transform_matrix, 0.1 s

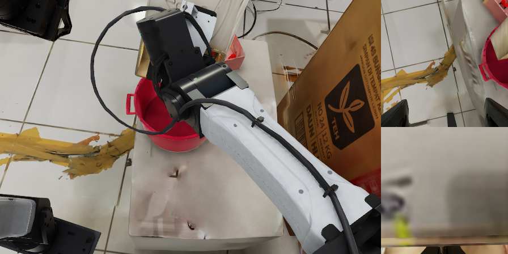R 362 76 537, 74 19 -65, 12 -98 -15, 2. L 276 270 643, 44 -3 -90, -2 -100 2, 66. Camera -6 -5 1049, 42 4 -91, 29 -95 10
right matrix: 0.666 0.123 0.736 0.362 -0.032 -0.981 0.193 0.076 0.745 -0.153 -0.649 0.537; gripper: 0.002
left matrix: 0.896 -0.019 0.443 0.276 -0.006 -1.000 -0.029 0.270 0.444 0.023 -0.896 0.643; gripper: 0.066

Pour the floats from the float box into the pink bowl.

right matrix: 0.438 0.143 0.887 0.368 -0.032 -0.984 0.174 0.077 0.898 -0.104 -0.427 0.540; gripper: 0.000
left gripper: 0.065
